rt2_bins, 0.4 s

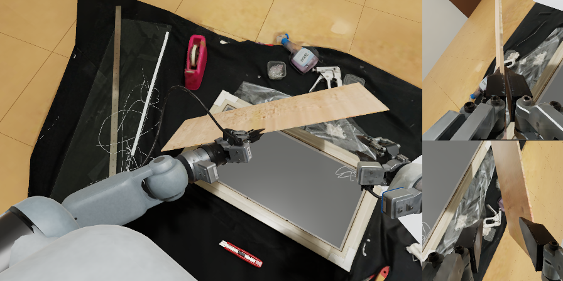R 569 -79 452, 43 59 -68, 44 52 73, 39. L 500 133 365, 92 -30 -25, -39 -64 -66, 3. Camera 111 -2 1187, 31 25 -92, 62 -78 0

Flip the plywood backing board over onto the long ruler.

0 101 102 132 127 128 127 155 139 158 151 105 129 149 255
